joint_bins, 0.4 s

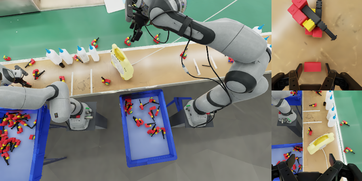R joints 31 -5 19 -96 19 108 -46, 335 34 523, -2 42 -91, 100 3 -1, 89. L joints -79 -35 144 -123 38 146 74, 254 977 13, 0 -1 -100, -59 -80 1, 63. Camera -221 25 1179, 32 -1 -95, -3 -100 0

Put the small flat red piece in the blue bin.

128 128 128 128 128 128 128 254 128 128 128 128 128 128 128 166
